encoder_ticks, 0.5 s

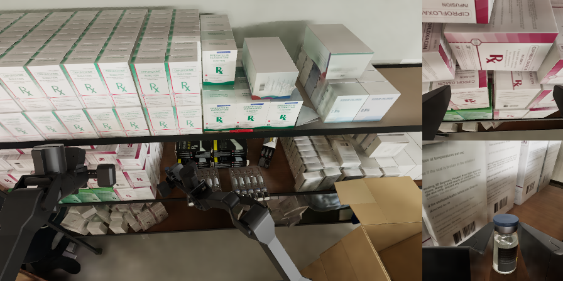R joints 41 141 87 37 -1 0, 488 118 50, 71 64 -29, 67 -75 -1, 16. L joints -1 70 75 -45 0 1, 351 304 289, 76 -2 -65, -3 -100 -1, 86. Camera -44 -36 853, 66 -4 -75, -6 -100 0
2518,3650,3040,2470,2039,2052,16,2040,2843,2902,1531,2054,2060,86

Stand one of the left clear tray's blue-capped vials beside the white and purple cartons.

2518,3673,3055,2489,2035,2048,2,2040,2843,2902,1531,2054,2060,86
